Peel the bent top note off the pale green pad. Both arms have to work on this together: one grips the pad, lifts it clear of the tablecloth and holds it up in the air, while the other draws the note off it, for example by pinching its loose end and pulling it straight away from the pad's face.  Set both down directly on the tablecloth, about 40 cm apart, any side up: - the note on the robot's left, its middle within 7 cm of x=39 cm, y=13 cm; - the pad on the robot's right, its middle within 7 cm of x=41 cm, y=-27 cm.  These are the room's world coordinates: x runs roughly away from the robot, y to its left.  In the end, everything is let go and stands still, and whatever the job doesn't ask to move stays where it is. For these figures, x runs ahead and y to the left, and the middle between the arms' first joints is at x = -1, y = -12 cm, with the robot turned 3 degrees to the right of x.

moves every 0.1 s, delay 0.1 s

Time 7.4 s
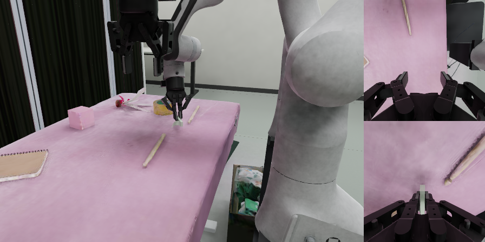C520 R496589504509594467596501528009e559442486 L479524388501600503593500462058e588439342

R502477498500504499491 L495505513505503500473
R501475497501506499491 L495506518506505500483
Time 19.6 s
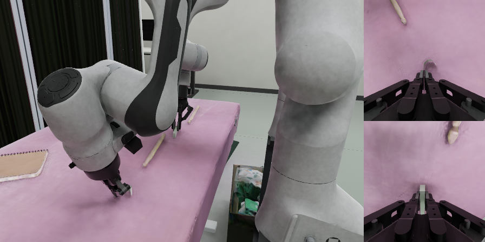C520 R494596487496594466599500488009e557442481 L461595384507588547575526439002e517442371

hold
hold
R499501500500501500519 L500500500500500500519
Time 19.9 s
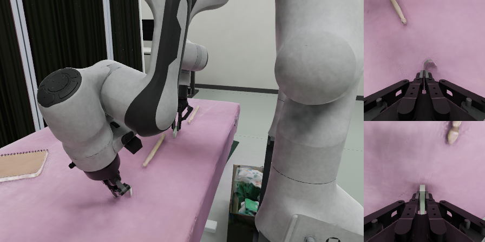C520 R494596487496594466599500488009e557442481 L461595384507588547575526439002e517442371

R499501500500501500519 L500499500500500500519
R499501500500500500517 L500499500500500500517
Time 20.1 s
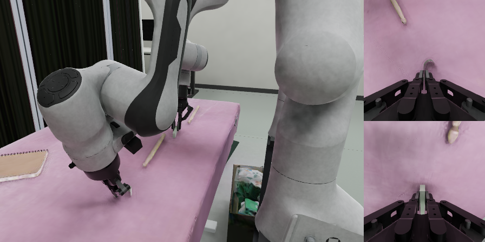C520 R494596487496594466599500488018e557442481 L461595384507588547575526439013e517442371

R499501500500500500509 L500499500500500500508
hold
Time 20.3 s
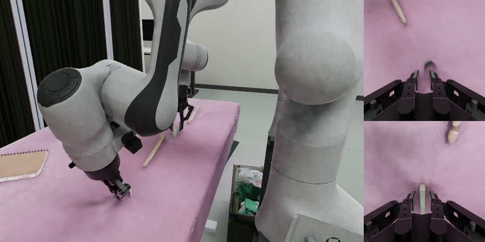C520 R494596487496594466599500488027e557442481 L461595384507588547575527439021e517442371

hold
hold
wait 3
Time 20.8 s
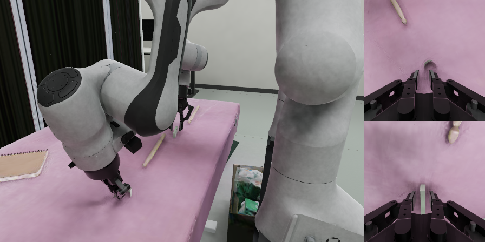C520 R494596487496594466599500488027e557442481 L461595384507588547575527439021e517442371

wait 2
R500500500
R501495502 L499496497
R501490504 L499491495
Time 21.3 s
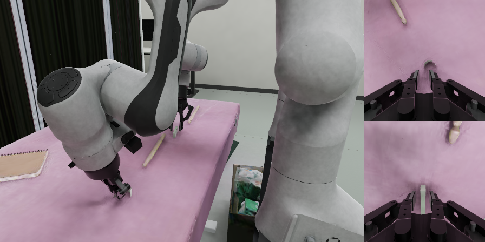C520 R494596487496594466599500488027e557442481 L461595384507588547575526439021e518442371

R502480507 L499483491
R503475508 L499478489
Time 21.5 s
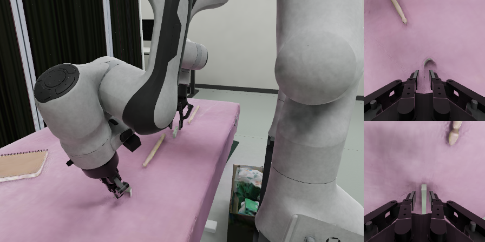C520 R494592488495594466599501488027e560441481 L461592382507588547575527439021e520440368

R504466512 L498470484
R505461514 L498464481
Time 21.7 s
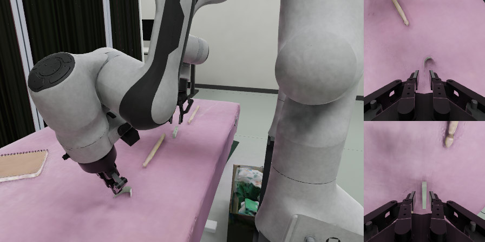C520 R494586491495594466599501488027e565438481 L460586379507588547575527439021e525437364

R505459514 L498462481
R505462513 L499465482
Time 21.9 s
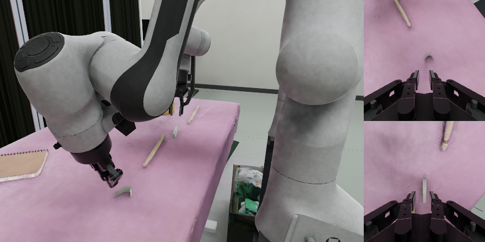C520 R494577494495594466599501487027e572435481 L459578375506588547575527439021e531435358

R505476508 L499477488
R504485506 L500486493
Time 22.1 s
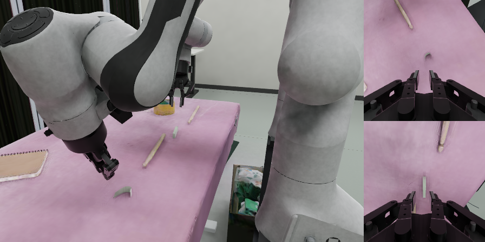C520 R495571496495594466599501487027e577434481 L459572372507588547575527439021e536433354

R503494502 L501496498
R502498501
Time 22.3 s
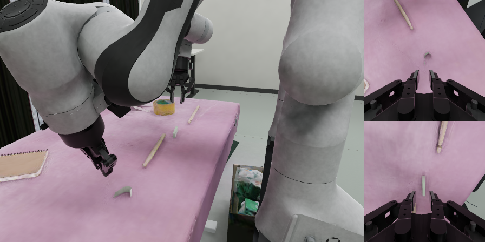C520 R495570496495594466599501488027e579433481 L459571371507588547575527439021e538433353

R501499500
hold
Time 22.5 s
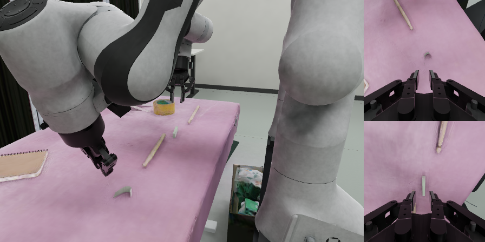C520 R495570496495594466599501488027e579433481 L459571371507588547575526439021e538433353

hold
hold
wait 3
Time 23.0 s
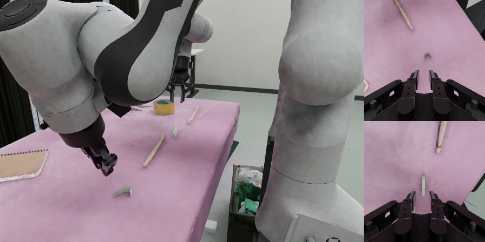C520 R495570497495594466599500488027e579433481 L459571371507588547575526439021e538433353

hold
hold
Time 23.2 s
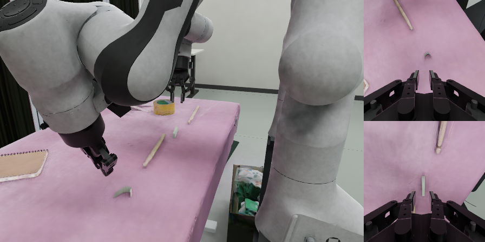C520 R495570497496594466599500488027e579433481 L459571371507588547575527439021e538433353

hold
hold
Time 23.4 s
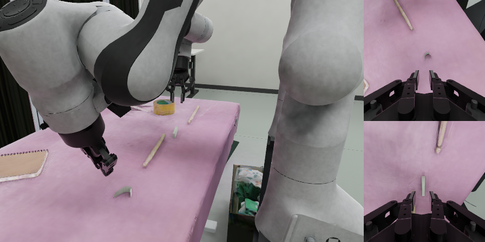C520 R495570497496594466599500488027e579433481 L459571371507588547575527439021e538433353

hold
hold
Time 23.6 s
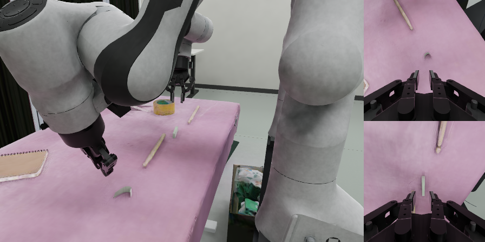C520 R495570497496594466599500488027e579433481 L459571371507588547575527439021e538433353

done
